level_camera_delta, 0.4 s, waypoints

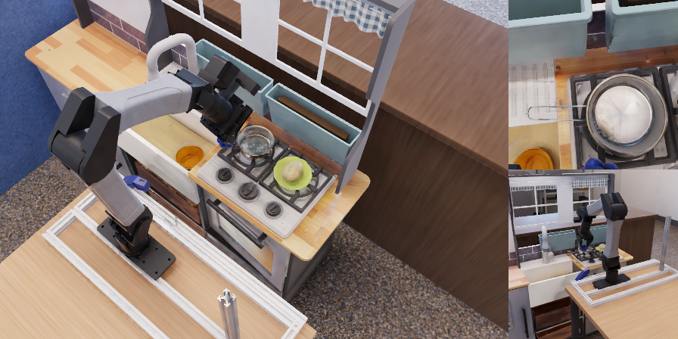R -71 888 678, 35 87 35, 70 0 -71, 39. Camera 982, 0 84 55, 100 0 0

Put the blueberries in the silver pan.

R534485501503489498496
